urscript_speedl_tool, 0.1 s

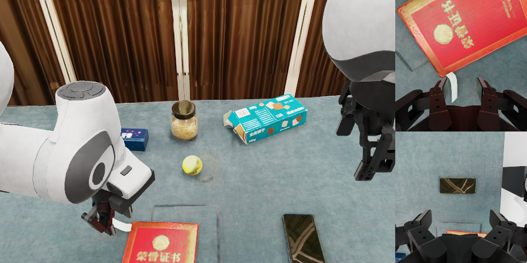R 228 381 364, -3 100 2, -1 2 -100, 85. L -175 622 409, 0 100 -2, -54 -2 -84, 42. Camera 702, -1 68 74, 100 1 0

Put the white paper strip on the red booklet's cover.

speedl(in_tool([0.000, 0.000, 0.000, 0.00, 0.00, 0.00]), a=5) # right
rq_move(0) # right
speedl(in_tool([0.002, 0.003, -0.001, 0.00, 0.00, 0.00]), a=5) # left
rq_move(129) # left
